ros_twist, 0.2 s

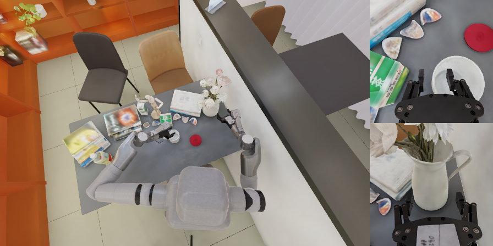R 491 -174 192, 85 39 -36, 42 -91 1, 70. L 381 169 90, 44 -63 -64, -82 -57 0, 37. Camera 76 60 1124, 34 2 -94, 5 -100 0

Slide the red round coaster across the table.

right_twist: {linear: {x: 0.000, y: 0.000, z: 0.000}, angular: {x: 0.00, y: 0.00, z: 0.00}}
right_gripper: {position: 0.070}
left_twist: {linear: {x: -0.003, y: -0.001, z: -0.001}, angular: {x: 0.00, y: 0.00, z: 0.00}}
left_gripper: {position: 0.038}
